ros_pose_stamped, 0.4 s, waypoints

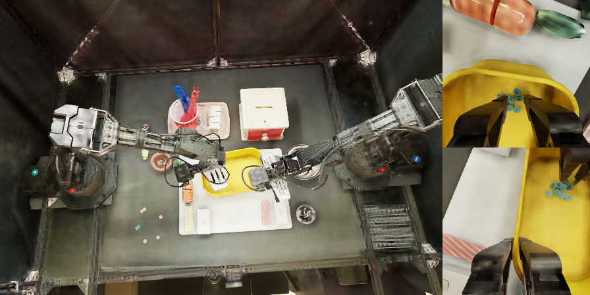R -76 -91 51, -12 54 -83, 97 26 2, 5. L -17 35 35, 1 2 -100, 96 29 1, 19. Camera -289 27 976, 36 -2 -93, -6 -100 -1
right_pose: {position: {x: -0.0756, y: -0.0915, z: 0.0513}, orientation: {x: -0.580, y: -0.761, z: -0.186, w: 0.224}}
right_gripper: {position: 0.0052}
left_pose: {position: {x: -0.0170, y: 0.0352, z: 0.0353}, orientation: {x: -0.594, y: -0.805, z: -0.011, w: 0.003}}
left_gripper: {position: 0.0195}

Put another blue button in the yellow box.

right_pose: {position: {x: -0.0761, y: -0.0911, z: 0.0514}, orientation: {x: -0.582, y: -0.760, z: -0.185, w: 0.223}}
right_gripper: {position: 0.0000}
left_pose: {position: {x: -0.0361, y: 0.0674, z: 0.0993}, orientation: {x: -0.551, y: -0.834, z: -0.010, w: 0.003}}
